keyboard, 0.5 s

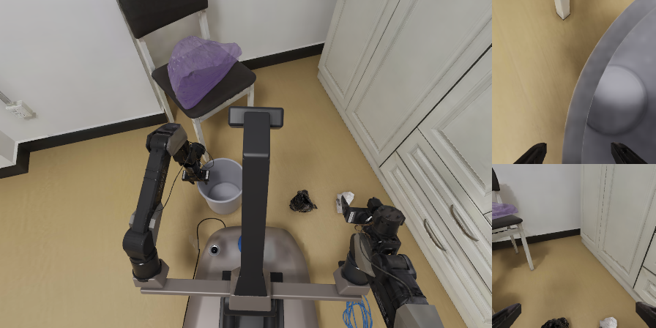R 363 802 318, 4 49 87, 100 1 -5, 96. L -213 1137 533, 6 100 1, 100 -6 -3, 55. Camera 1347, 0 87 49, 100 0 0

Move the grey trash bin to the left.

L> f1 x1
